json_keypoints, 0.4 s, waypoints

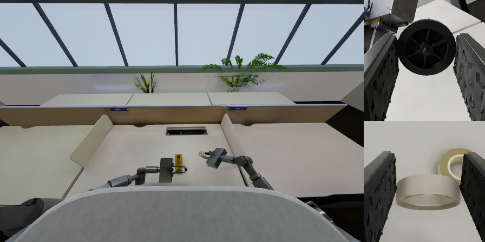R 514 -204 94, 51 51 -69, 74 -67 5, 35. L 371 -13 150, 1 -100 0, -92 0 -39, 30. Base. Camera 59 0 928, 74 0 -68, 0 -100 0
{"right": {"points": [453.2, -265.0, 177.4, 493.9, -185.1, 92.9, 534.8, -222.5, 95.5]}, "left": {"points": [370.1, 107.2, 149.8, 347.5, -12.9, 139.8, 394.0, -12.7, 159.6]}, "base": [0.0, 0.0, 0.000]}

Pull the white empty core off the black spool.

{"right": {"points": [478.5, -278.0, 166.3, 536.2, -215.6, 81.0, 549.1, -230.8, 80.9]}, "left": {"points": [370.0, 107.2, 149.9, 350.0, -12.9, 141.1, 391.2, -12.7, 158.6]}, "base": [0.0, 0.0, 0.001]}
